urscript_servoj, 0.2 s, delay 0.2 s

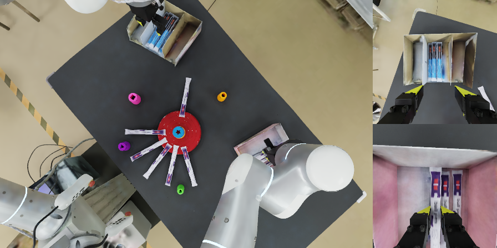R joints 31 -65 -40 74 -10 32 27, 793 -265 25, 0 0 -100, -17 -99 0, 16. L joints -17 -50 33 62 22 19 -21, 745 349 153, 0 0 -100, 33 -94 0, 59. Camera 601 -7 845, 3 4 -100, 77 -64 0
servoj([0.5497, -1.1387, -0.6944, 1.2869, -0.1813, 0.5633, 0.4747]) # right
rq_move(206) # right
servoj([-0.3024, -0.8726, 0.5762, 1.0885, 0.3769, 0.3352, -0.3728]) # left
rq_move(78) # left

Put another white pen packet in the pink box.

servoj([0.5498, -1.1377, -0.6912, 1.2850, -0.1812, 0.5599, 0.4724]) # right
rq_move(161) # right
rq_move(75) # left
